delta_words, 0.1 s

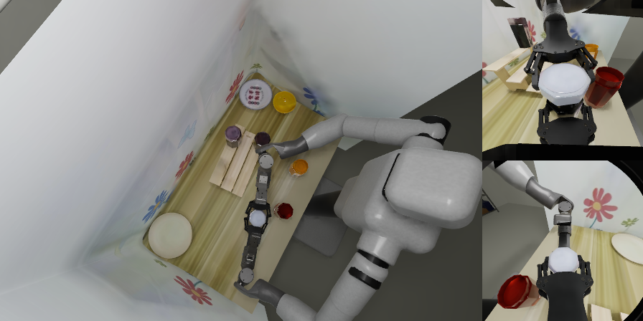R 70 1088 -31, -13 37 -92, -99 0 13, 72. L 71 1173 -30, 21 35 91, 97 0 -22, 70. Camera 1259, 0 98 20, 100 0 0

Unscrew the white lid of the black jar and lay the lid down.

R right 1 away 8 cw 1 close 41 L left 2 near 3 tipaway 0 close 40
